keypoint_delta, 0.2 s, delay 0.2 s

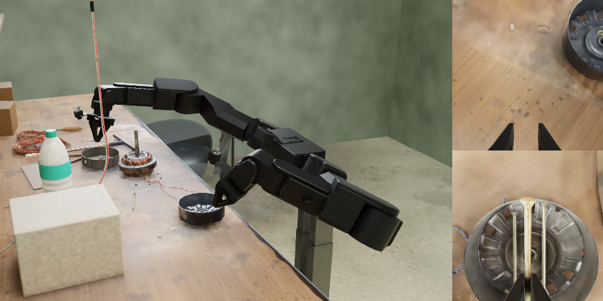R -481 640 1883, -20 96 -18, -64 0 77, 5. L -20 608 1271, -55 77 32, 51 1 86, 18. Base. Camera 750, 0 34 94, 100 0 0

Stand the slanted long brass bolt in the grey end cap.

R500502503498500504504500497 L500500500502501504498500496 B500500500
